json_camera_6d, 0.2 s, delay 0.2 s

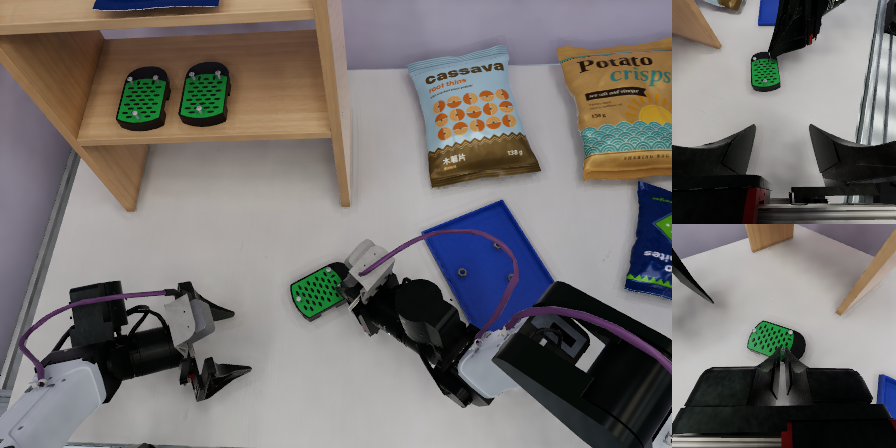R 12 97 860, -71 -42 57, 65 -69 31, 6. L -146 170 822, 89 -15 43, 36 81 -47, 83. Camera 852, -8 -46 -88
{"right": {"position": [0.012, 0.097, 0.860], "rotation": [-0.264, -0.591, -0.762, 0.652, -0.692, 0.310], "gripper": 0.006}, "left": {"position": [-0.146, 0.170, 0.822], "rotation": [0.277, -0.575, -0.770, 0.360, 0.805, -0.472], "gripper": 0.083}}

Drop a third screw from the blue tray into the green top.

{"right": {"position": [0.012, 0.098, 0.862], "rotation": [-0.267, -0.592, -0.761, 0.652, -0.692, 0.310], "gripper": 0.022}, "left": {"position": [-0.146, 0.170, 0.822], "rotation": [0.276, -0.574, -0.771, 0.359, 0.805, -0.472], "gripper": 0.083}}
